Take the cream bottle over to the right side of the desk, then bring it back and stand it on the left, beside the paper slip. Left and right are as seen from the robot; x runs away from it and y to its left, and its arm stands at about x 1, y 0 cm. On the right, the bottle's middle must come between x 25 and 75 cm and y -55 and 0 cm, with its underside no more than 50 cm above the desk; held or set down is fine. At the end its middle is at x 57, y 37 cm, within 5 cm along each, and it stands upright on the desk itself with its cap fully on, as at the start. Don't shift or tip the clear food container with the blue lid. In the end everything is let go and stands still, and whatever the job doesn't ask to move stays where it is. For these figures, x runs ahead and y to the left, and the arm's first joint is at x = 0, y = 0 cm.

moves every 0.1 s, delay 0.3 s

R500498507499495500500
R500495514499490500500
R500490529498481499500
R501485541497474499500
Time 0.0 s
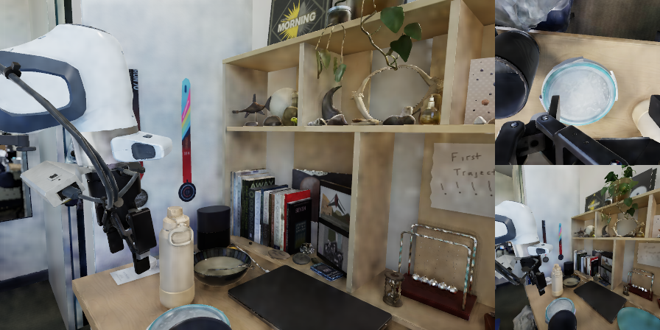C507 R452557362506599514427495568087e359455283

R502479556496469500500
R503476567494466500500
R504475575494465500500
R504477579493465501500
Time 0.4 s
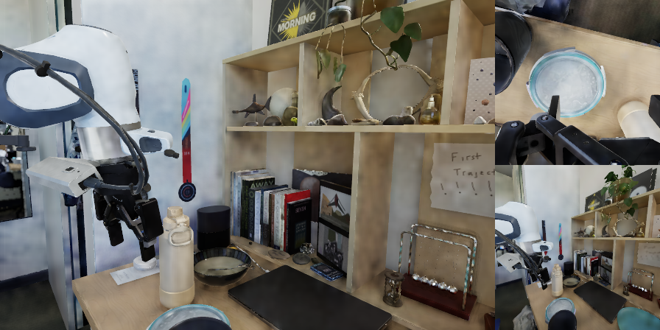C507 R451554371506599514415497552087e363454285

R505483581493465501500
R506487583493466501500
R506494584494466501500
R506498585494466501500
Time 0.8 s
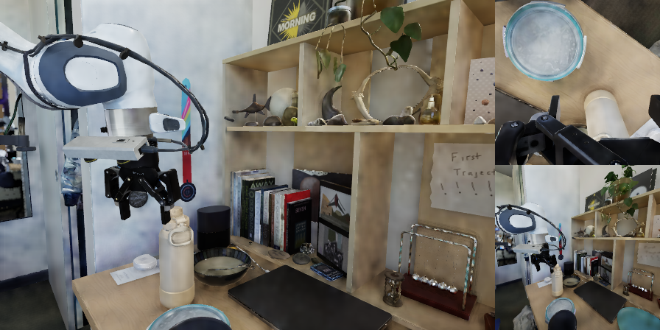C507 R450547392504599511402501520087e374452296

R506501579494465501500
R506502574494465501500
R506501563494465501500
R507499553494466500500
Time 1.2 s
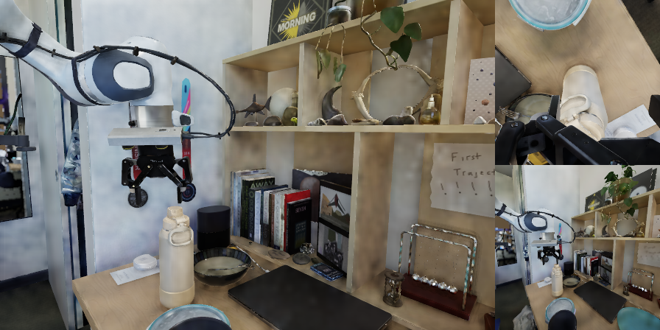C507 R450546413502600508400503491087e383452310

R507498540494470500500
R508497530495475499500
R507496518496483499500
R507495510497490499500
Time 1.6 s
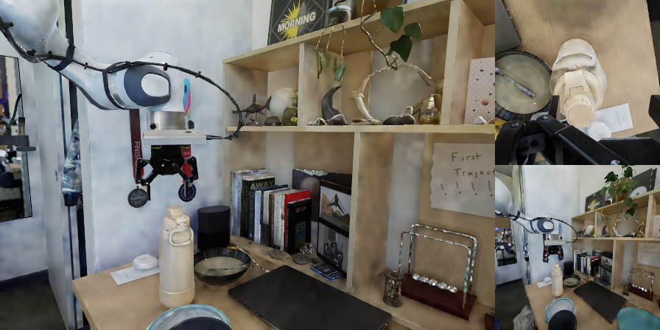C507 R450548430499600504409501459087e391455325

R506494504498494499500
R505494501498496498500
R504494500498497498500
R503495500498498498500
